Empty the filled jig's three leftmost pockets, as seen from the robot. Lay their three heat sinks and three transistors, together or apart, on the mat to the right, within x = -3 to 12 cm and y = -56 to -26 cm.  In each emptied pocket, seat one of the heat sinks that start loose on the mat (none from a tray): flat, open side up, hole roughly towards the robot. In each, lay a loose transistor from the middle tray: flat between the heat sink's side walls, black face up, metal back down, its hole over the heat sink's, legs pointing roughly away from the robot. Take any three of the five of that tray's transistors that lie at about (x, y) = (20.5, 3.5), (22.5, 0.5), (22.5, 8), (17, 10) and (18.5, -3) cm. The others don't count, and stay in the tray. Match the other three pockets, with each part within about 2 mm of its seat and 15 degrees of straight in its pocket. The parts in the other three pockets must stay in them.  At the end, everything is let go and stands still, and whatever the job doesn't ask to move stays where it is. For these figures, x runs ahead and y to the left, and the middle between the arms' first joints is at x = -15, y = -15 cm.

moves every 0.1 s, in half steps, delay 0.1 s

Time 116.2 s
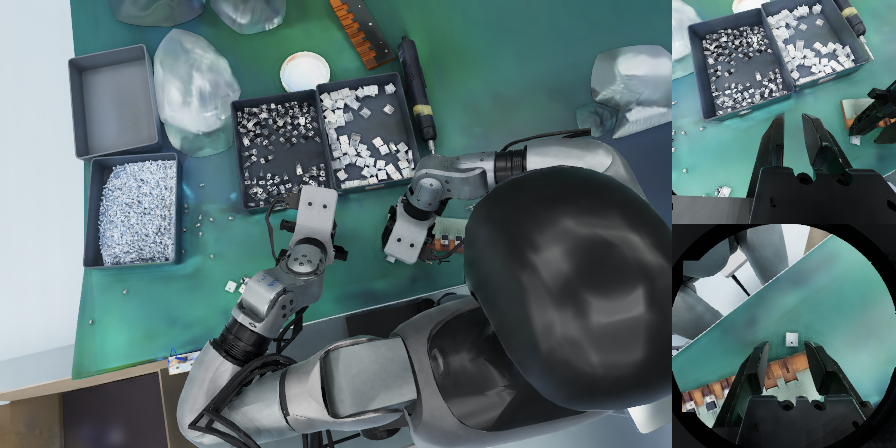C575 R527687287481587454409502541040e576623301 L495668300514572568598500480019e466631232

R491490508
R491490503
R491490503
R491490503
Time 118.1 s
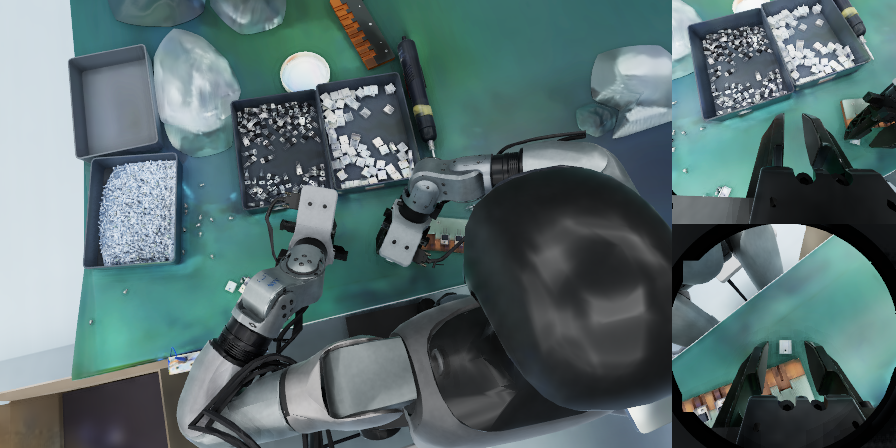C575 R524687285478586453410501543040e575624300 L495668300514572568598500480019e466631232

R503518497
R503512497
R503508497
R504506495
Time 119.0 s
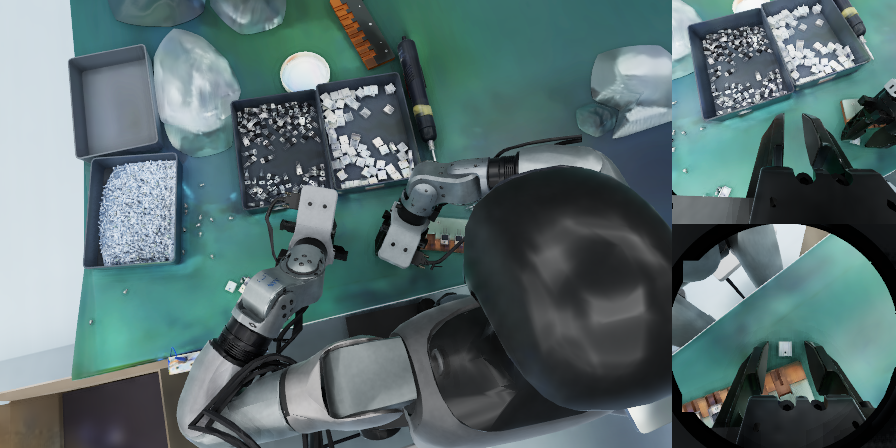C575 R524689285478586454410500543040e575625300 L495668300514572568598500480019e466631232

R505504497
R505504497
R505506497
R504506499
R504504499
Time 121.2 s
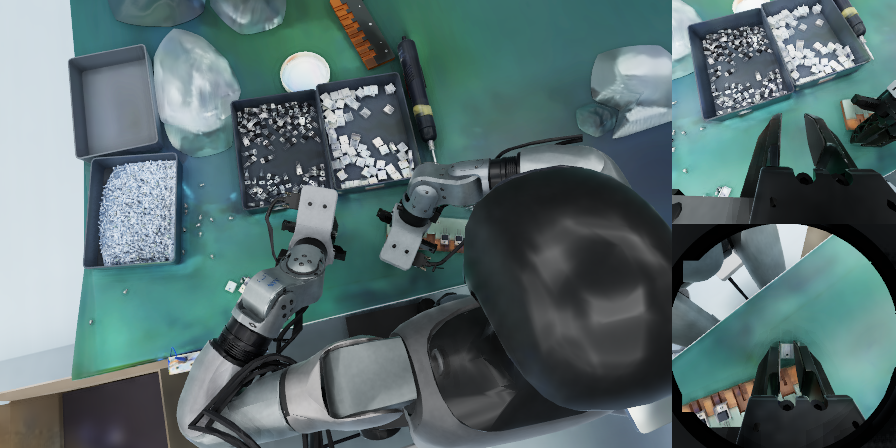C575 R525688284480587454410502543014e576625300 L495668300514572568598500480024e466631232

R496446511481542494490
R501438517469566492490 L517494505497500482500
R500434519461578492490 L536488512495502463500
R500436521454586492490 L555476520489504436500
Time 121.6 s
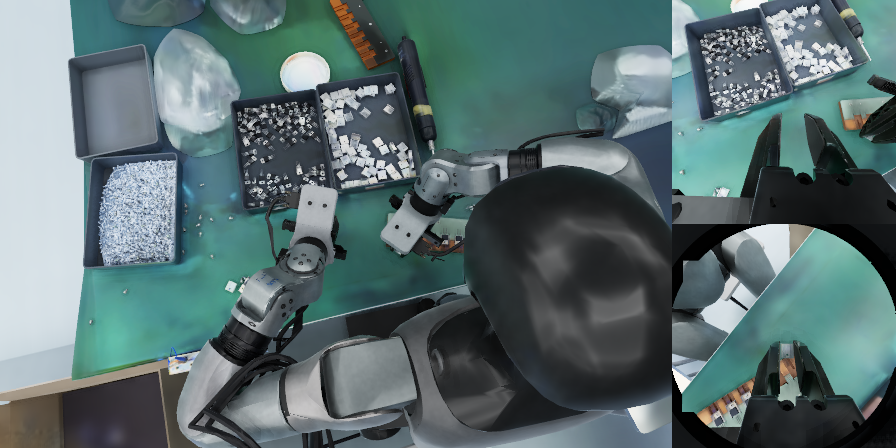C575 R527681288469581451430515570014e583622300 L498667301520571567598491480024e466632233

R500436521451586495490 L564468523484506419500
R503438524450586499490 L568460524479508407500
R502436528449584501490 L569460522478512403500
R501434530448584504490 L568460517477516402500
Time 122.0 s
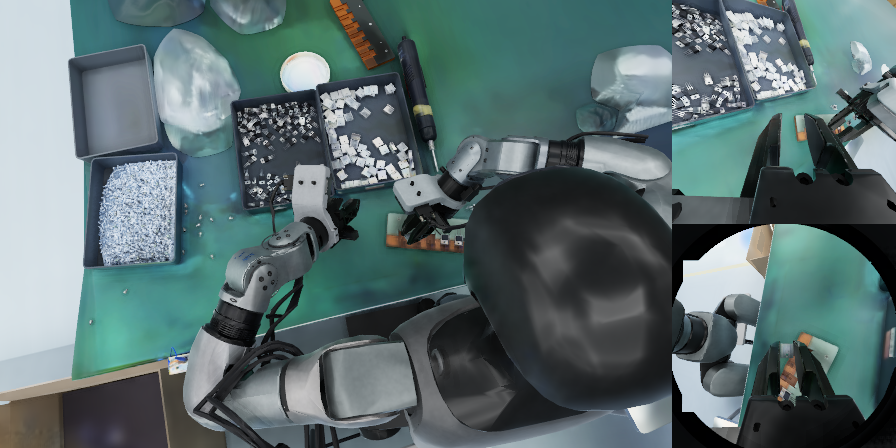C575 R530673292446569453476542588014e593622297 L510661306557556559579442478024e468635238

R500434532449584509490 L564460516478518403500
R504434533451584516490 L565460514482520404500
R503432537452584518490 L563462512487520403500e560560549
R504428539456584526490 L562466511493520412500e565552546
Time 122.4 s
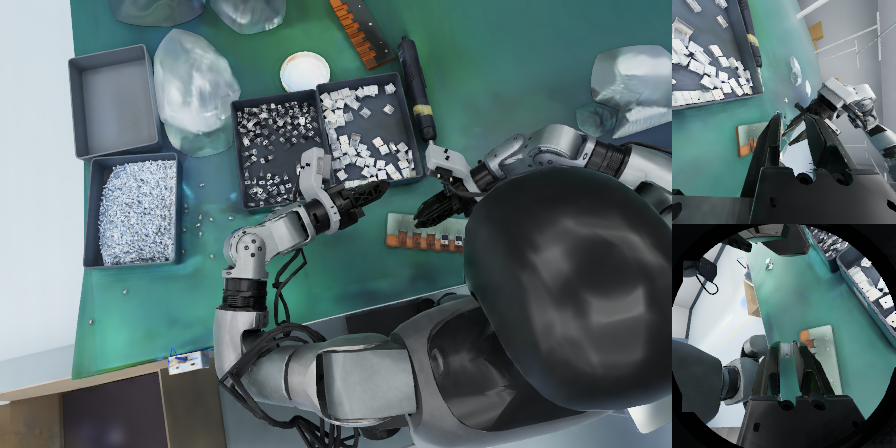C575 R533665298420553473523570568014e604624289 L524653310588510546522404480024e476645247

R505426544459586531490e557518432 L562472511496518419500
R502434540472570529490e543520438 L554480509502512442500
R500438540483554526490 L553486504503510457500
R501444536492544525490 L535490501505506478500
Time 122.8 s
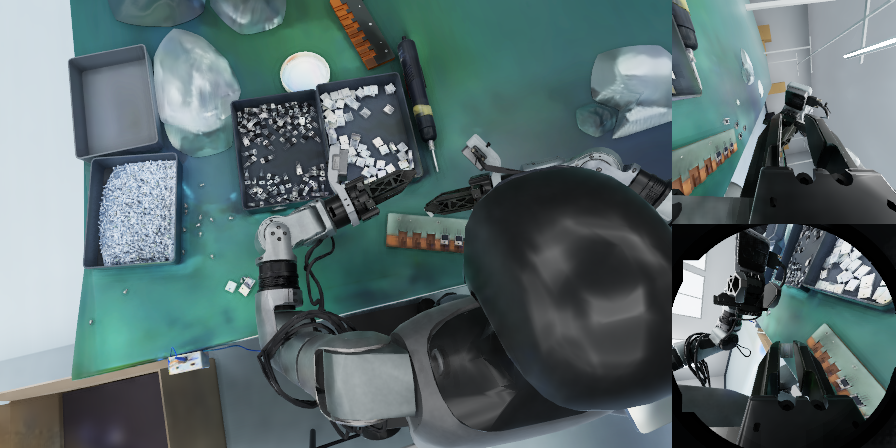C575 R535659302409541497536583542014e611629278 L533650312589480541487403480024e484651252

R506452533492544525490 L519492500503504490500e522510509
R515446538495554530490 L509494499e517506505
R528444545498564533490e465580392 L504492499
R536446545506570535490 L502496501
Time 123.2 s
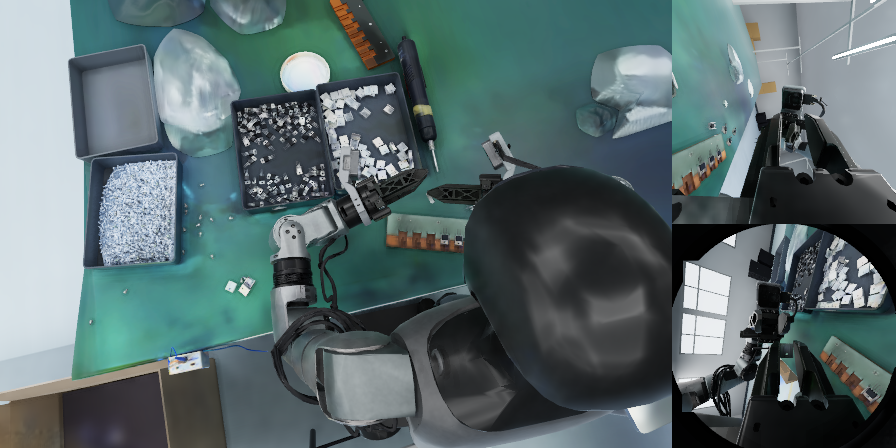C575 R537654307406525524531593522014e608640263 L534650312588477540484403480024e488652253

R535448541513568538490 L504494499
R523460533519554531490 L504494499
R512468523522540524490 L505494497
R503478509515520511490 L503496499
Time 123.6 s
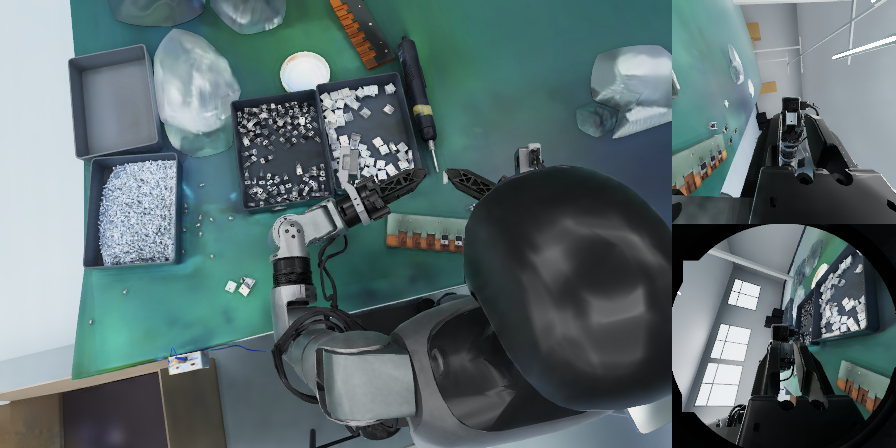C575 R542648313418505557520596519014e601647248 L535649312589476540483404480024e488652253

R498486499509508505490 L503496499
R495488496
R495490494
R494490494
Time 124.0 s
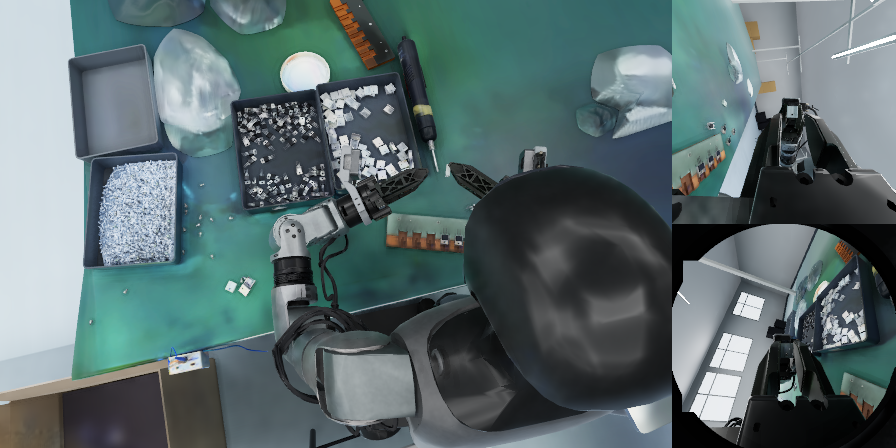C575 R542648313421503561520596521014e599648245 L535649312589476539483404479024e488652253

R494490494
R495492496
R499496497
hold
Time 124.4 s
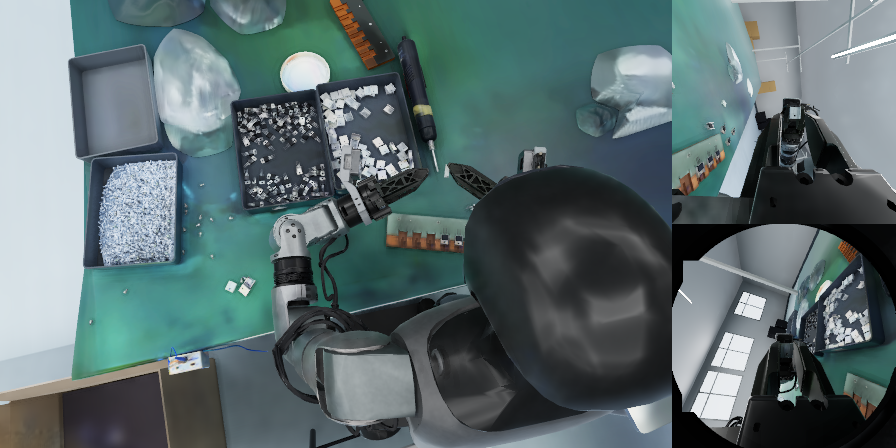C575 R541647313420502561519596522014e599648245 L535649312589476539483404479024e488653253

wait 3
L506498500
L513494500
L520490498
L523488499
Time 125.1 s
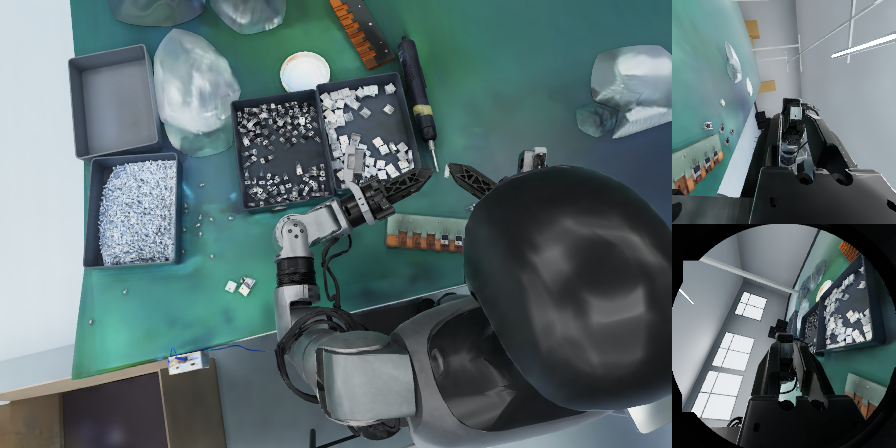C575 R541646313420501560518596522014e599648245 L537648311589476539483404480024e489653253

L521490498
L519494500
L513498500e523508499
L511498499e523508501
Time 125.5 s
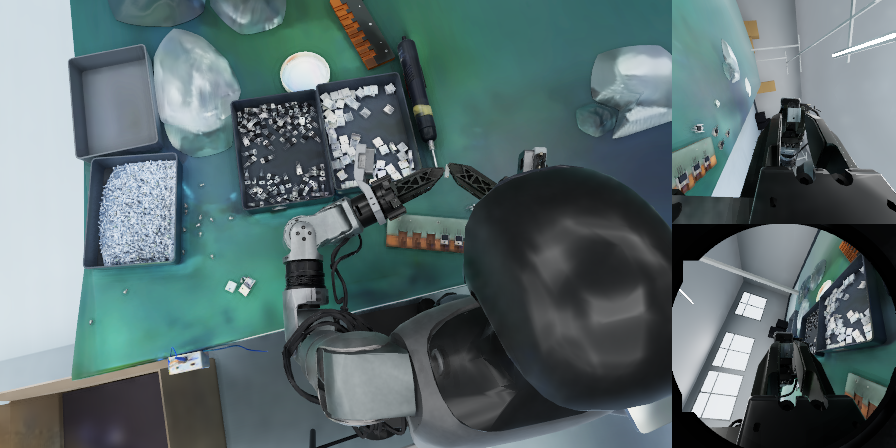C575 R541646313420501560518596522014e599648245 L541646311588475540482404479024e492654253

L504504499
L501506498
L500504500
hold
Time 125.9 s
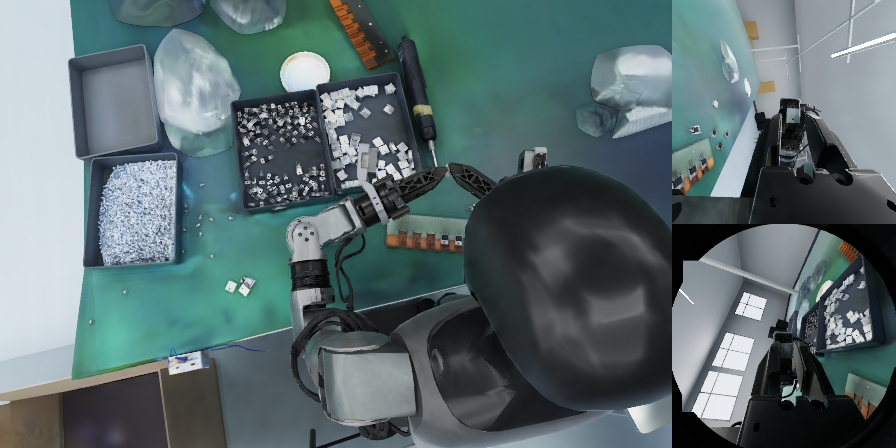C575 R541646313420501561518596522014e599648245 L541646311589475539483404479024e494655253

hold
L503502499499500502484
L502502501499500502484
L500500500500500500491
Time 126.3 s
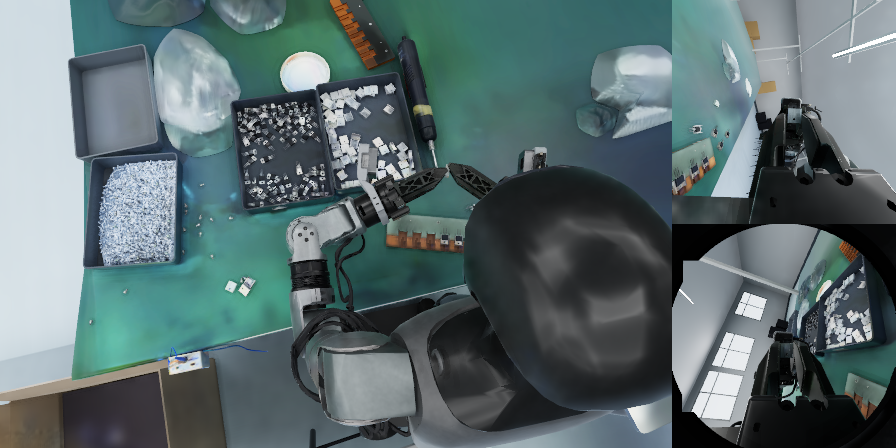C575 R541646313420501560518596522014e599648245 L541646311589476540484404479014e494655253

L500500500500500500495
L500500500500500500495
L500500500500500500495
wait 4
R500500500500500500514
R500500500500500500511
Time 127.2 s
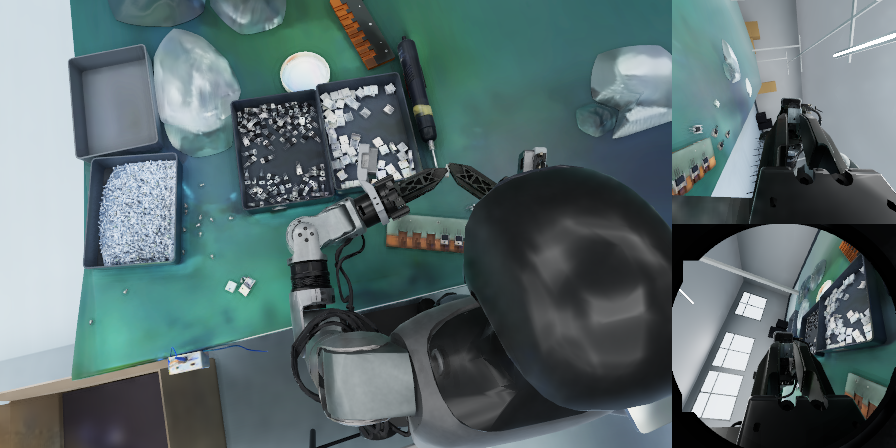C575 R541646313420501560518596522016e599648245 L541647311589476540484404479014e494655253

R500500500500500500508
hold
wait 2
R505500497
R509500492
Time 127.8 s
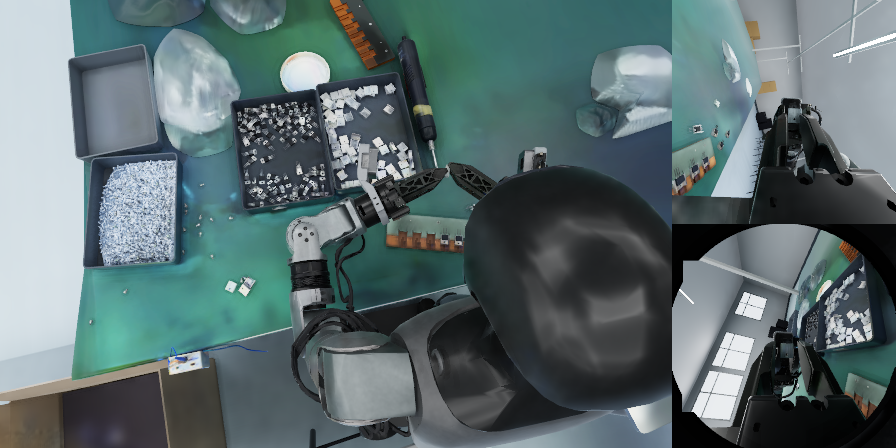C575 R541647313420502560518596522024e599647244 L541647311589476539484404479014e494655252

R517498486 L497502497
R524496485 L491502495
R549516492496508486500 L484508484503494516490
R571534502490518472500 L475514473506486533490
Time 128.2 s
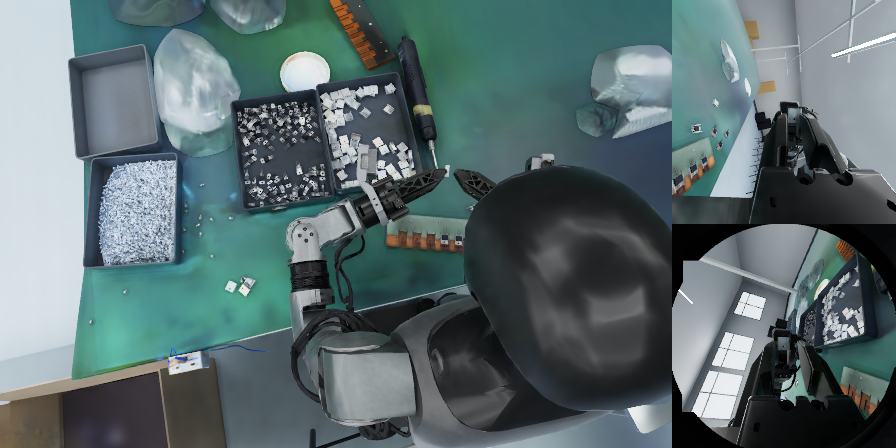C575 R546648310421504561521596520024e602645241 L541647310589478540485403479013e493655250

R581550515478530449500 L481514469511480558490
R583556524471538434500 L490510472514478574490
R574550526467540431500 L498510479514480582490
R567546521465540432500e495516530 L499514483509482583490
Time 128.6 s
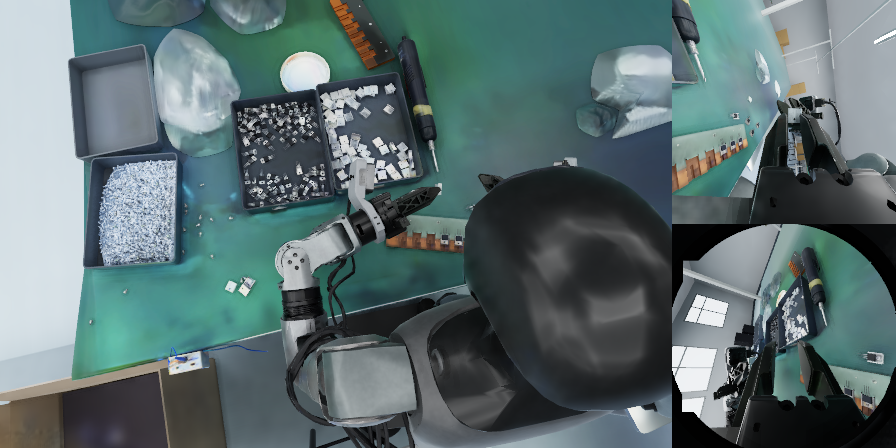C575 R560658312442541570556583498024e605642241 L538651305586512550528408474013e491655244

R558542521464540436500e487528548 L503522484505486583490
R556544516463540438500 L505526485502488585490
R561552513458544434500 L504530487499488584490
R569558514453548430500 L505536483493488580490
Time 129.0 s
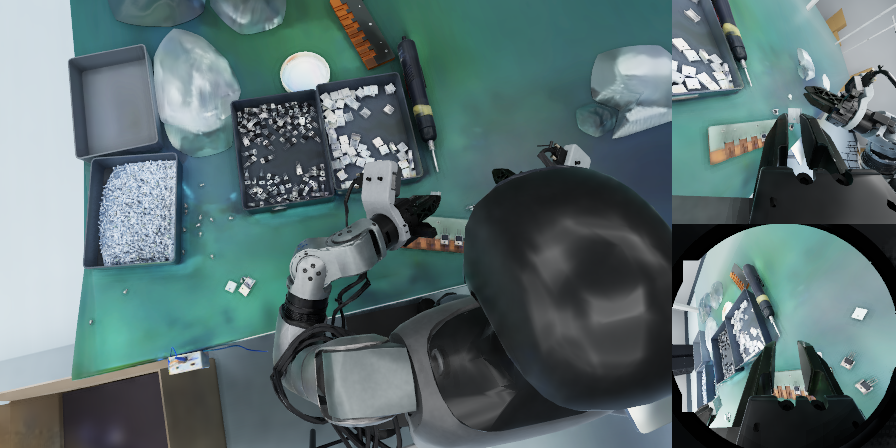C575 R568665316480572567579552467024e603646250 L538655303563552558574438474013e487653249

R570560512457544438500 L506544481488488576490
R567556507461540450500 L500556479486486577490
R567558509467536458500 L493554481486488563490
R566560511471536466500 L483552488489488553490
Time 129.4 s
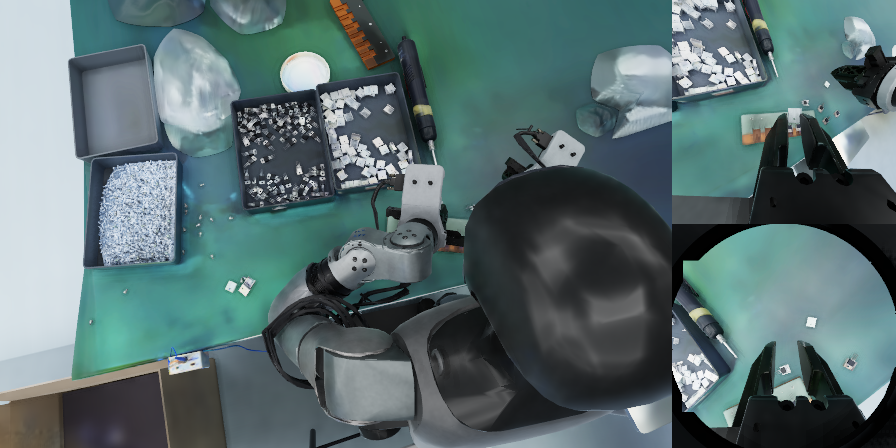C575 R580673320521584550581514442024e602645264 L540660300534575557594474479013e486646264

R547570503476532482500 L475556492490486545490
R541566503485524489500 L479564487488484538490
R529536509495514494500 L467588479484482531490
R515510513501506496500 L454604479484480524490
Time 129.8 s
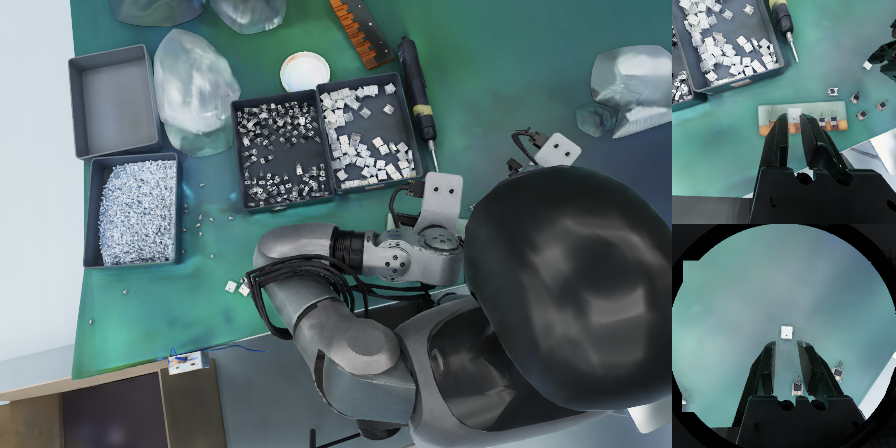C575 R587684319535587534572499431024e606640272 L536670298509584554599499485013e485635275

R506496513 L462588488493486510490
R505494512 L472562504502490501490
R505494512 L482530511505494497490
R505494512 L491508514507496498490
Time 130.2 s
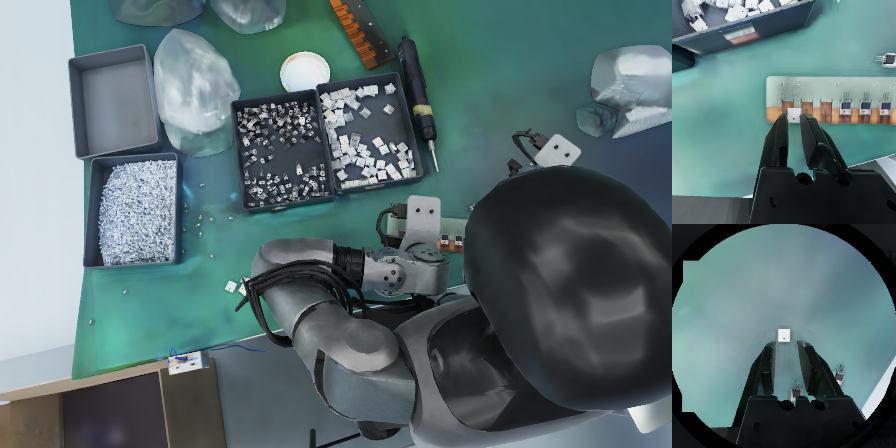C575 R587685319535587534572498431024e605640272 L531684294503588548600501491013e484638273

R503494509e494506498 L498496514507498498490
R502494507 L496496513506496500490
R505496506 L496496511506496500490
R506498502 L496496513506496500490
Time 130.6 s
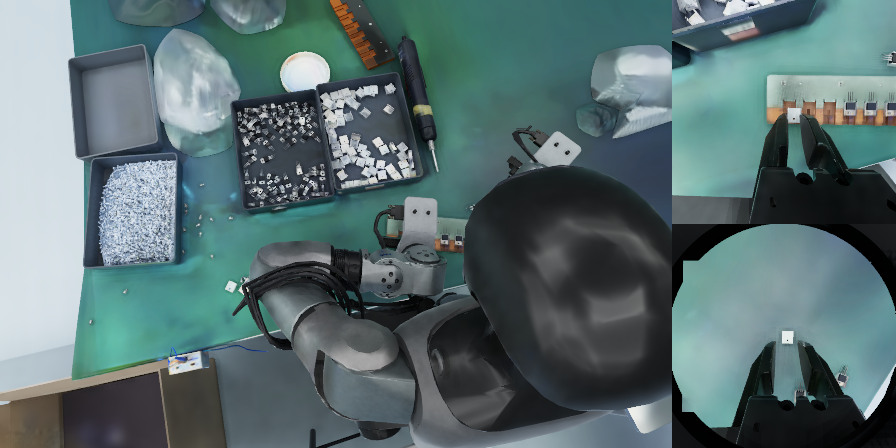C575 R587684320535587536572500430024e605641272 L531684295504587549600501491013e483638272

L497496510
L498496508
L499498504
hold
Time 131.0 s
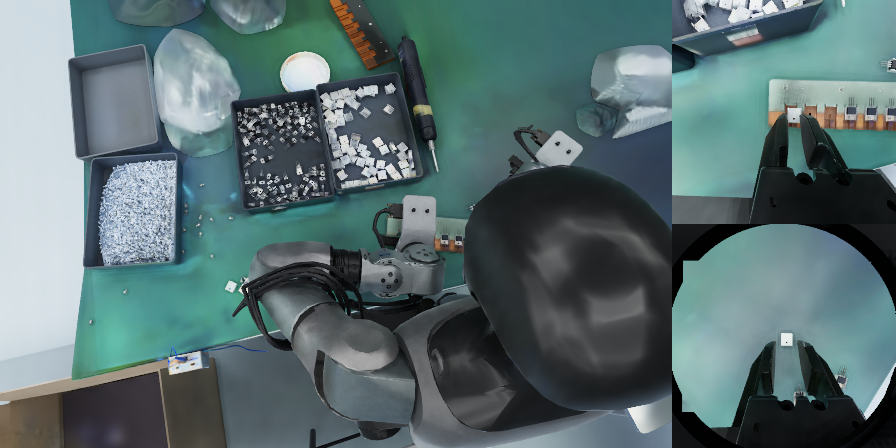C575 R587684321535586536572500430024e605641272 L531684296504586550600501492013e483638272

hold
hold
L497502503
L494504505
L495508503
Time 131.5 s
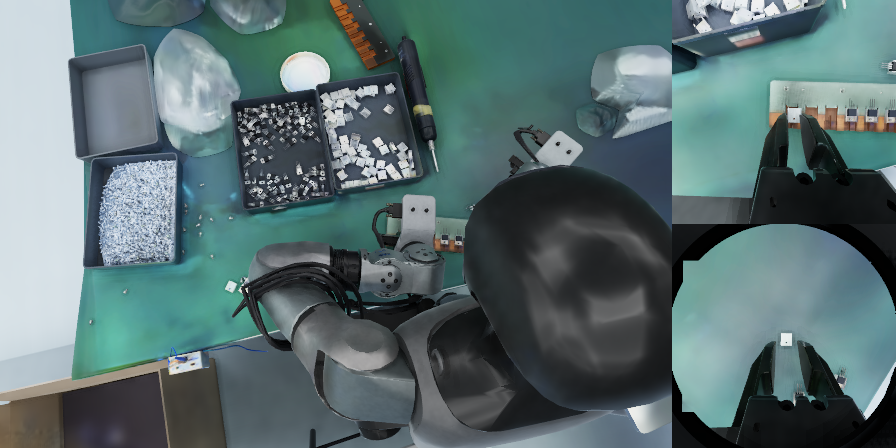C575 R587684320535586536572500430024e605641272 L530684297503586551600501493013e483638272

L497512501
L500512500
L501512498
L501508498
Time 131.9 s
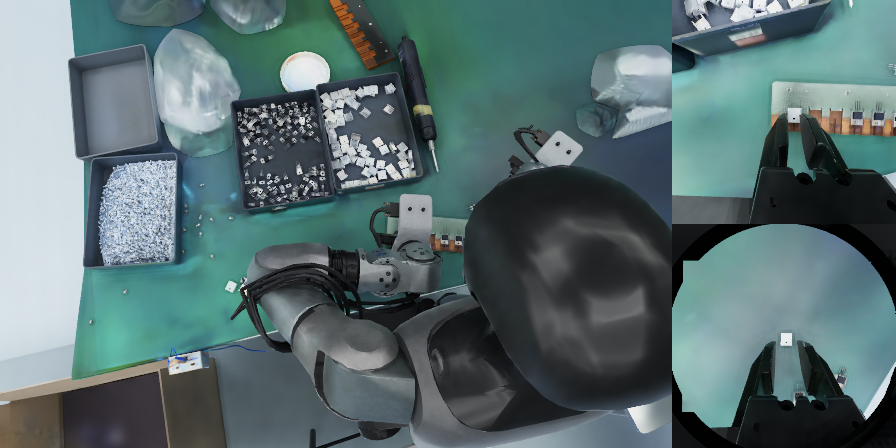C575 R587684320535586536572500430024e605641272 L530686297503586551600501493013e482638271

L501504496
L503502497
L503502497
L503502497
L503502497
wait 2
L503500497499502502490
L506500495
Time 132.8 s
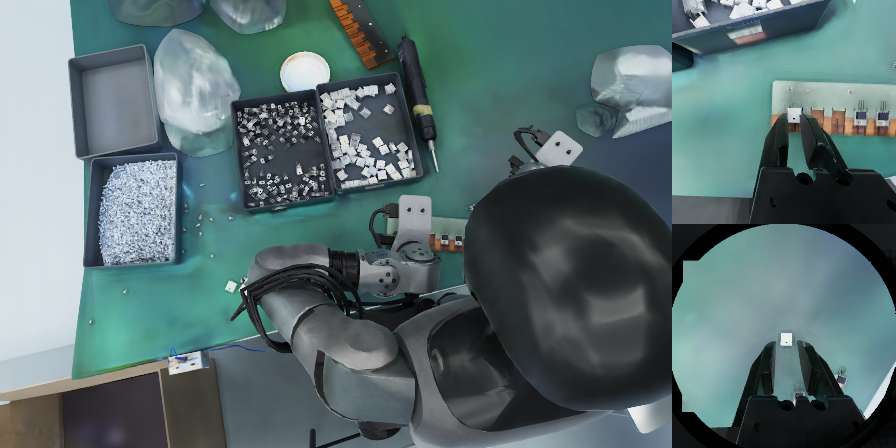C575 R587684320535586536572500430024e605641272 L530686297503586551600501493013e483639271

L506500495
L501502498
hold
hold
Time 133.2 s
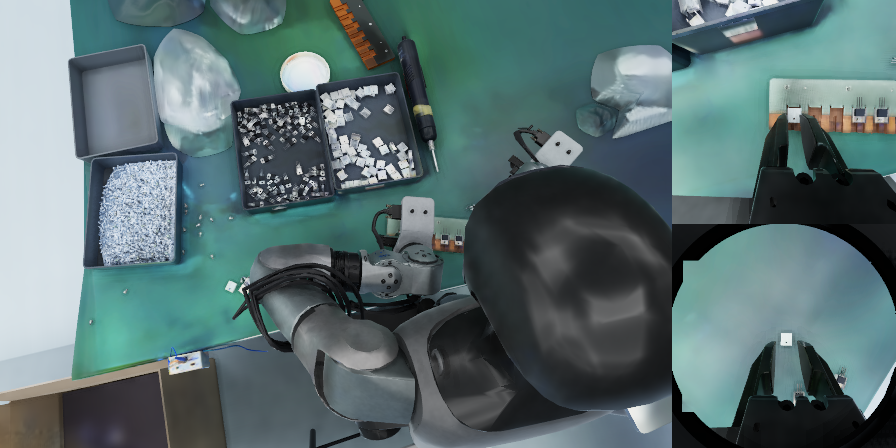C575 R587684320535586536572500430024e605641272 L530686296503586551600502492013e483639271

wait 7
L499494502
L499490502
L499488502
L497490501
L496496501
L497502501
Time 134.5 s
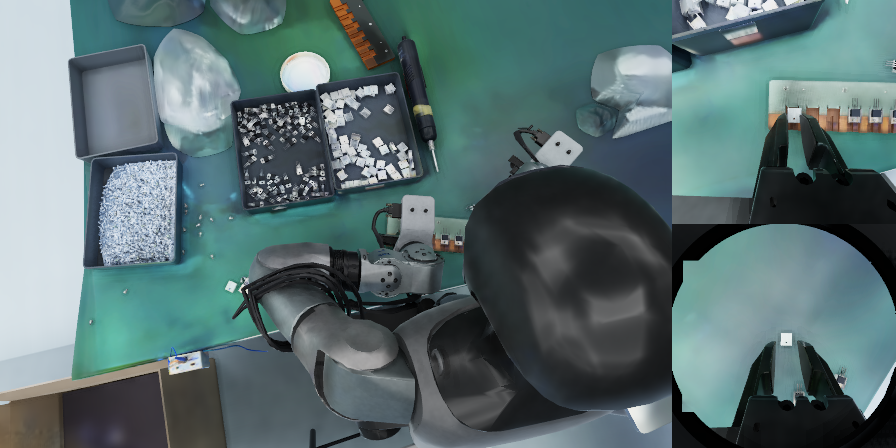C575 R587684320535586536572500430024e605641272 L530685296504586550600501492013e483638271

hold
L497504503
hold
hold
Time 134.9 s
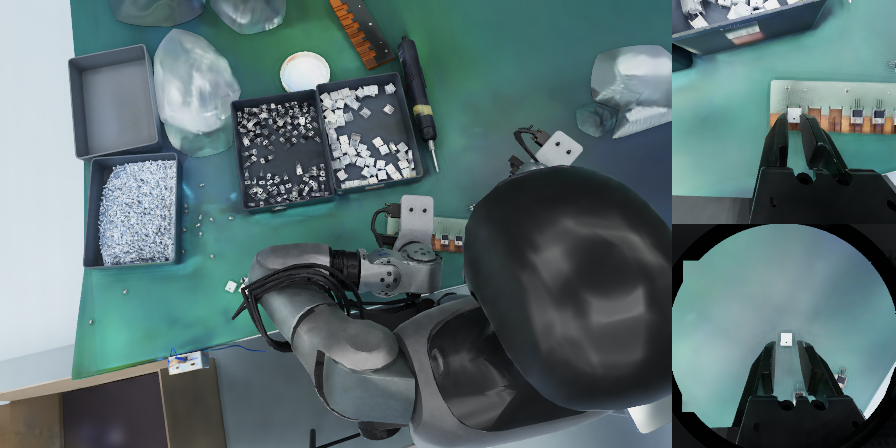C575 R587684320535586536572500430024e605641272 L530686297503586550600501492013e483638271

hold
hold
L500500500
L501502498
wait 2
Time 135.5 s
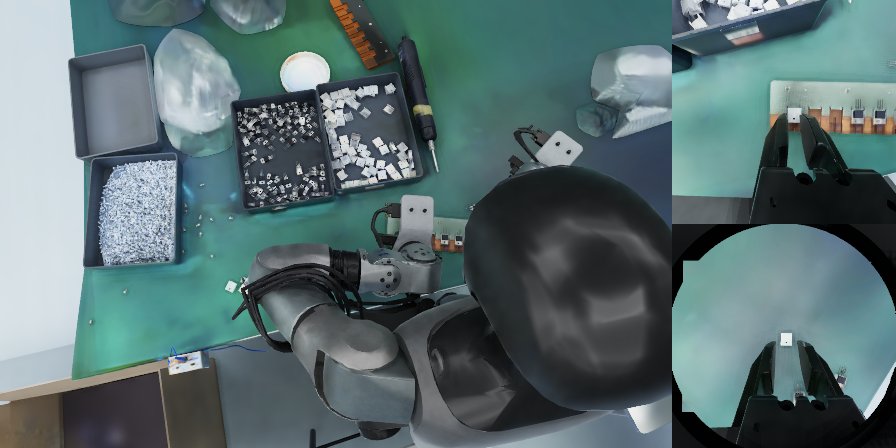C575 R587684320535586536572500430024e605641272 L530686297503586551600501492013e483639271

hold
hold
L501500498500500500514
hold
hold
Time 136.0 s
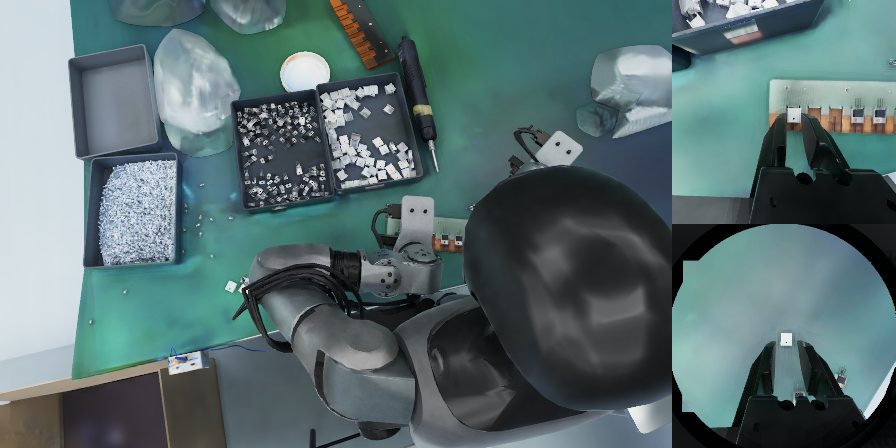C575 R587684320535586536572500430024e605641272 L530686296503586551600501491025e483639271

L500498500499500497492
L500498500499500497491
L500500500500500500494
hold
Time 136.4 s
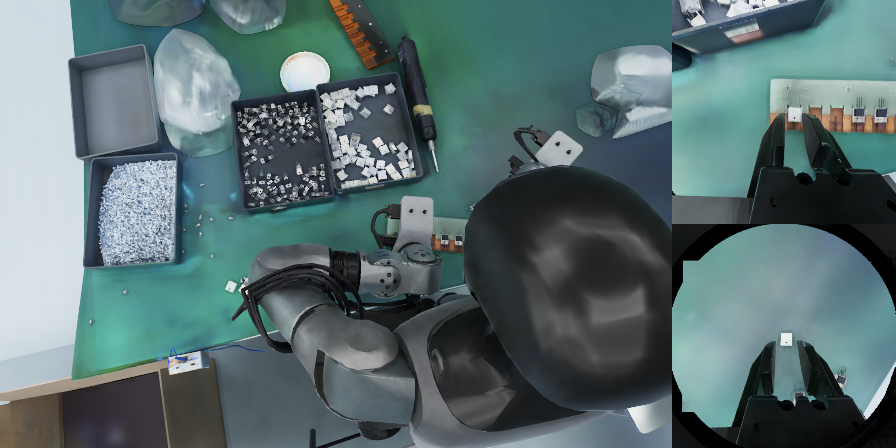C575 R587684320535586536572500430024e605641272 L530686296503586550600501491017e483639271

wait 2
L499496502
L499494502
L500488500
L500486500
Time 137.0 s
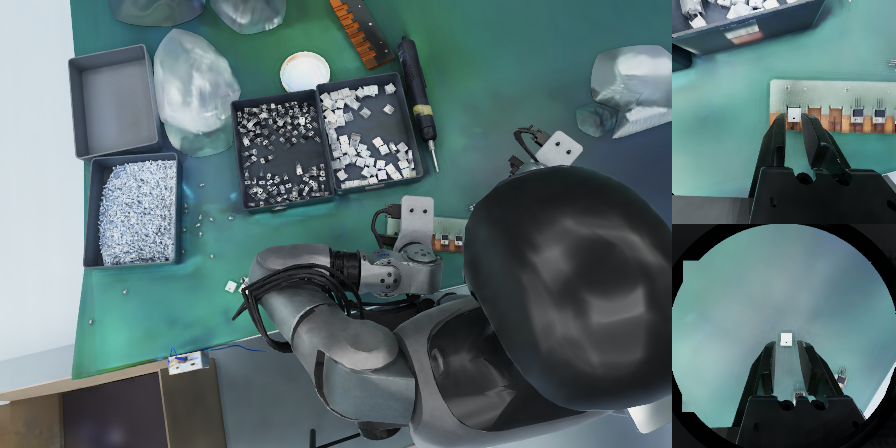C575 R587684320535586536572500430024e605641272 L530685296503586551600501492017e483639271

L500490500
L498496499
L498498499
hold
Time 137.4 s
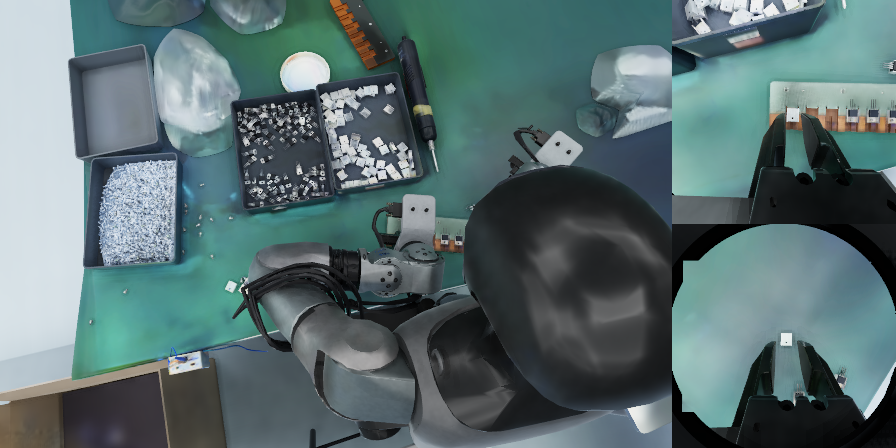C575 R587684320535586536572500430024e605641272 L531684296504586551600501491017e483638272

R506512506
R514524515500502500500
R513528512
R506522506
R499516504
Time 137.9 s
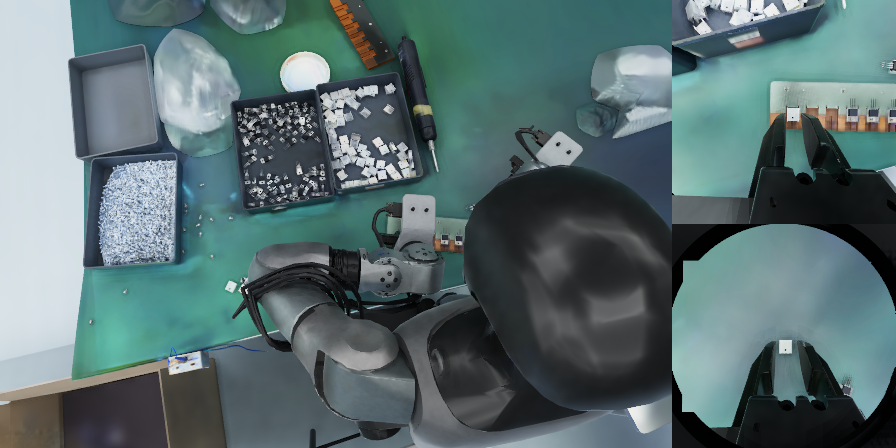C575 R589688322536587535570499429024e604641272 L530684296503586551600501491017e483638272

R499510504e488514492
R501506503e490512493
R503500503
R506500502
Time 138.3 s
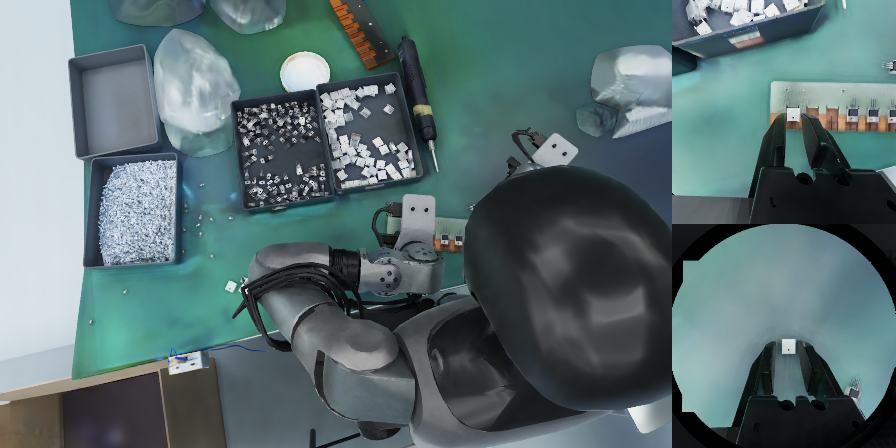C575 R588689322535587535571500429024e603643271 L530684296503586551600501491017e483638272

hold
hold
hold
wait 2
R500502500500500500484 L505482510496504480507
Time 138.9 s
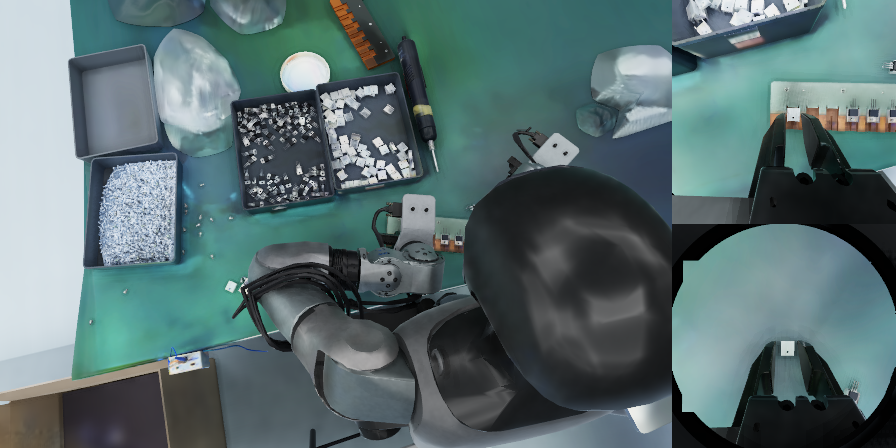C575 R589689322536586535571500429020e603643271 L530684297505586551600500491018e480636271

R500500500500500500484 L510466520493508462507
R501500498500502500492 L517460524491510451505
R499502497500500500494 L527464519490512446500
R501498498500500500494 L522470516492510451500e480540433
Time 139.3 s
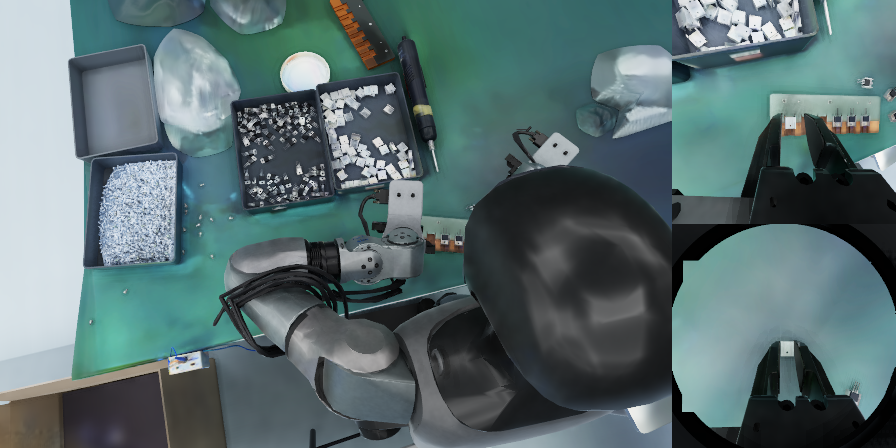C575 R589689322536586536571500429014e603643271 L532679300527585545596476488024e476635267

R499496497500500500494 L514470523497508457500
R499494497e494508494 L507460538503508457500
R497490501e494508494 L506460535501508452500
R501482504 L499452535499508437500
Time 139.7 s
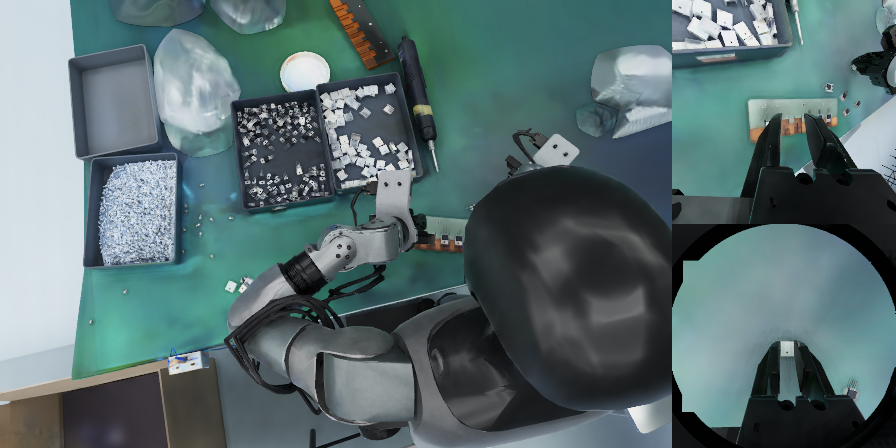C575 R589689322536587535570499429014e603643270 L535675303552575541585449485024e476643257

R501478504 L497446535496510425500
R480466502507488519490 L493442529497508417500
R463458499511478539490 L495440522498506415500
R438446497520468561490 L493436517501502412500
